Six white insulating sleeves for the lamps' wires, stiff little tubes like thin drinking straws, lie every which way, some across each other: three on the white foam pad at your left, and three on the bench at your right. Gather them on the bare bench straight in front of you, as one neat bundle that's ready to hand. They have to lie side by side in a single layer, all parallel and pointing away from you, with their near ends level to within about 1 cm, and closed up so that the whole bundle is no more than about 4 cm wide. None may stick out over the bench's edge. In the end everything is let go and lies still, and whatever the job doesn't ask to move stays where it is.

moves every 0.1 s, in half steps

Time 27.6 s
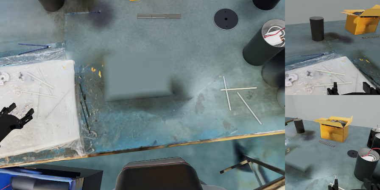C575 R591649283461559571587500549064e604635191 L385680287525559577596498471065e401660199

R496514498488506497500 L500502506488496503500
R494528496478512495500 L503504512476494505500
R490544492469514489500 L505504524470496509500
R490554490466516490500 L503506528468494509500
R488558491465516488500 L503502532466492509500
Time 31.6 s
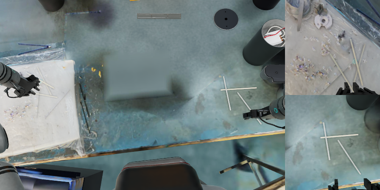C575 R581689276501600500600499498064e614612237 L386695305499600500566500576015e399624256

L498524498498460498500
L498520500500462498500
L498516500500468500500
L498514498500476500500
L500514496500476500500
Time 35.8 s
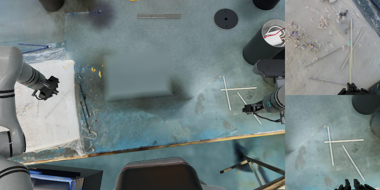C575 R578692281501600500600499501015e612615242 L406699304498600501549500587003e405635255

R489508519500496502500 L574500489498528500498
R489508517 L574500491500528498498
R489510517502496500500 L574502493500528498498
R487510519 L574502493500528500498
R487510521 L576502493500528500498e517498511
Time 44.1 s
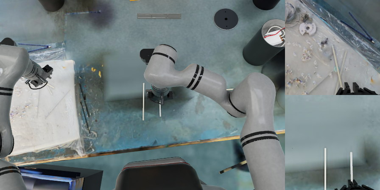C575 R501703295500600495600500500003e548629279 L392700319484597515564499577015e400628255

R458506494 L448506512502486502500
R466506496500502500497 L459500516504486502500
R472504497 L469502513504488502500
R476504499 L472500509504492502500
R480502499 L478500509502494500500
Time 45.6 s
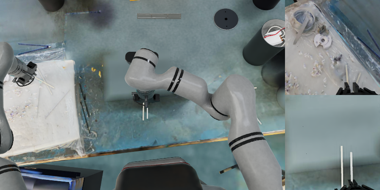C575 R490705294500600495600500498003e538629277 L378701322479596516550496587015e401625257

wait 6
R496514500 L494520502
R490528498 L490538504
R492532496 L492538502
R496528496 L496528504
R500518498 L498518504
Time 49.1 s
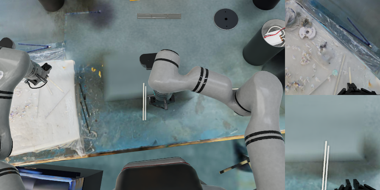C575 R505701291500600496600500509013e554628279 L394698320482596521566496575003e399629254

R570494499502492500500 L571502483500518500498
R568494499500492500500 L569502483498520502498
R568494499500492500500 L569502483498520502498
R570494497502490500500 L571500485500520500498
R568496497502492500500 L569500487500520500498
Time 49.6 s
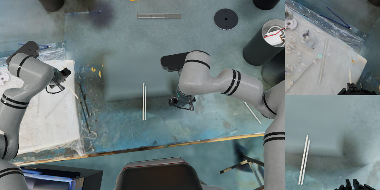C575 R522700290500600497598500518013e570628277 L412697316484596524577497563003e401633253

R568498497500492500500 L569502485500518500498
R570498497500490500500 L575502487500520500498e528522509
R568498497502492500500 L574502489500520502498e531522511
R566500497502492500500e555506470 L573502487500520502498
R568502499502492500500e555506466 L575502487500520500498
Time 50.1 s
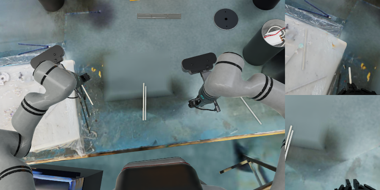C575 R538699289500600498596501527013e584628270 L429698313488596526587498550003e407637256

R568504497500492500500 L574502489502520500498
R568504497500492500500 L574504489502520500498
R566506497502492500500 L573506487500520502498
R566506497502492500500 L573506487500520502498
R566506497502492500500 L575506487500520500498
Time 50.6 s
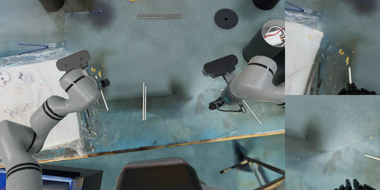C575 R555701288501600498594500535013e597627261 L447699309491596528594499534003e414639259

R568508497502492500500 L575508487500520500498
R568510497500492500500 L573508487502520500498
R568510497500494500500 L575508487502520500498
R568510497502494500500 L575508487500522500498
R566510495502492500500 L574508489500520500498
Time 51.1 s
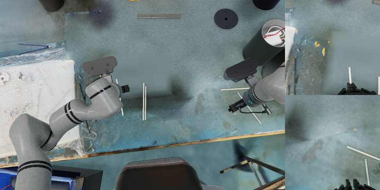C575 R572703287501600499590500544013e606625250 L464702306496595529598499518003e423640261

R540506498 L546504494502512500498
R532506501500498500500 L538504494502512502498
R532506503500494502500 L538506494500512502498
R538506498500496500500 L544506492500514500498
R528506499e507506480 L536504492500512500498
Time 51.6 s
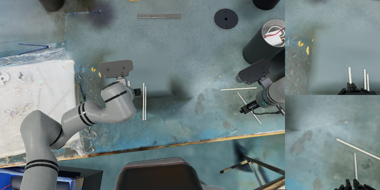C575 R581704287501600499588500548013e609623244 L474703304498595530600500508003e429641262

R522504501502498502500e505508484 L528504495500510500498
R514504499 L518502497500506500498
R512504499500498500500 L516502497502506500498
R510502502 L516502497502506500498
R512502501500498500500 L516500497500506500498
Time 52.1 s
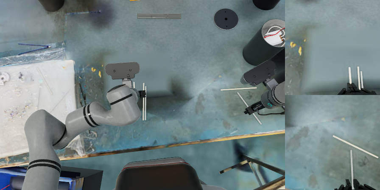C575 R584705286500600499587500550013e610624241 L478704304500595531600500502003e431641263

R512502501 L514500497500506500498
R512502503502498500500 L516502497500506500498
R512502503 L516502495500506500498
R508502502 L512500497
R504500502 L506500500
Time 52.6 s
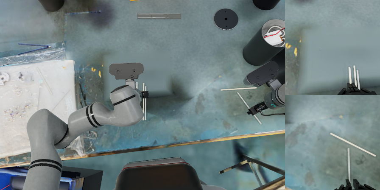C575 R586706286500600500586500551013e611624240 L480704303500595531600500499003e432641263

L504500500
R500500504 L504500498
R498500504 L504500498
L504500498
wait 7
R498520504 L508514504
R496538508 L516528505
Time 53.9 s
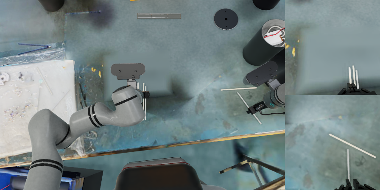C575 R586708287501600500586499551013e610625240 L481706303500595531600500499003e433641263

R494538506 L516530503
R494528506 L512526501
R496518502 L506518502
R498512500 L500512500e494492504
R500508500500500500487 L498506500500502500514e492486508
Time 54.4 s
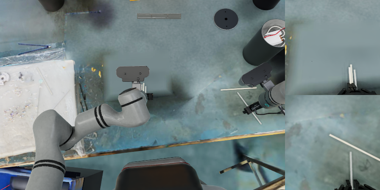C575 R586713288500600500586500551013e609628241 L484711303501595530600500498003e435642262

R500506500500500500487 L496500504500500500508
R502500498500500500493 L498492504502500500505
L498488504
R500486498 L496478504
R500474498 L496472504
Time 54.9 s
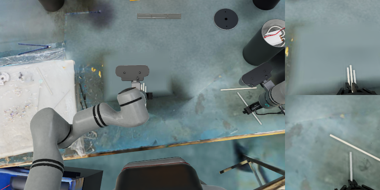C575 R585712288500600500586500551004e609628241 L484708304501595531600500498010e434640263

R496454500 L494466498
R490442500 L488464495e491476512
R492460502 L490476498e490480508
R500486498 L492490504
R502498496
